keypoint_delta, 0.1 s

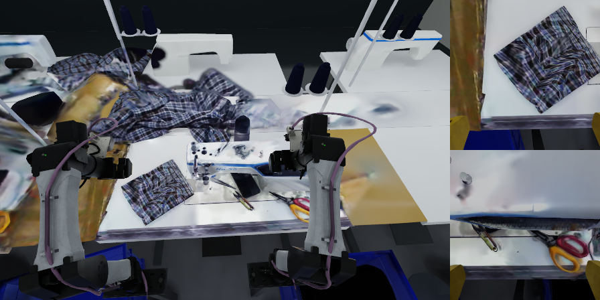R 220 584 405, -5 89 46, 100 1 8, 94. L -365 587 376, -2 89 45, 100 -1 6, 94. Camera 891, 1 78 62, 100 -1 0

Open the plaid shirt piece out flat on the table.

L502510507495503491512501502
